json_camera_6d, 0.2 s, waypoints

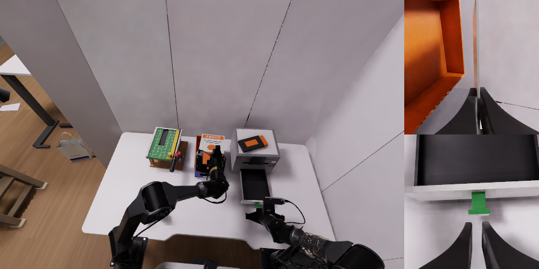R 265 356 891, -1 9 100, 100 5 0, 9. L 61 80 910, 0 -55 84, 5 -84 -54, 2. Camera 972, 2 -62 -79
{"right": {"position": [0.265, 0.356, 0.891], "rotation": [0.054, -0.994, 0.090, 0.999, 0.054, 0.002], "gripper": 0.009}, "left": {"position": [0.061, 0.080, 0.910], "rotation": [-0.999, -0.039, -0.026, 0.047, -0.837, -0.545], "gripper": 0.002}}

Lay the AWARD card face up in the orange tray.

{"right": {"position": [0.267, 0.360, 0.892], "rotation": [0.046, -0.994, 0.102, 0.999, 0.045, -0.007], "gripper": 0.010}, "left": {"position": [0.051, 0.089, 0.918], "rotation": [-0.998, -0.009, -0.069, 0.043, -0.852, -0.522], "gripper": 0.000}}
